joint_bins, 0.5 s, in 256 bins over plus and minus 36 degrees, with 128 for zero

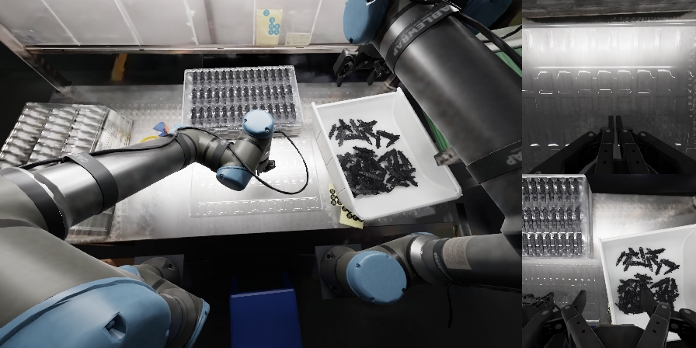R joints -77 -91 -92 -88 91 11, 513 -319 311, 0 0 -100, 3 -100 0, 87. L joints -118 -103 -122 -47 90 -28, 350 -33 48, 0 0 -100, 0 -100 0, 7. Camera 70 -13 772, 35 -5 -93, -6 -100 3

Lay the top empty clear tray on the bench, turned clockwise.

128 128 128 128 128 128 254 128 122 125 136 128 128 0
